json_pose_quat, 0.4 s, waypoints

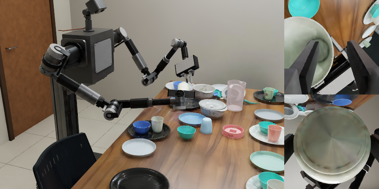R 572 91 256, -14 93 -34, -99 -14 1, 65. L 590 174 307, 31 -68 -67, 82 -16 54, 25. Camera 946 -1679 907, -32 88 -34, 94 34 0
{"right": {"position": [0.572, 0.091, 0.256], "rotation": [0.374, -0.617, 0.538, 0.436], "gripper": 0.065}, "left": {"position": [0.590, 0.174, 0.307], "rotation": [0.401, 0.760, 0.507, -0.065], "gripper": 0.025}}

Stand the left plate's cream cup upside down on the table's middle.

{"right": {"position": [0.575, 0.079, 0.262], "rotation": [0.376, -0.617, 0.539, 0.432], "gripper": 0.045}, "left": {"position": [0.589, 0.178, 0.323], "rotation": [0.402, 0.760, 0.507, -0.065], "gripper": 0.035}}
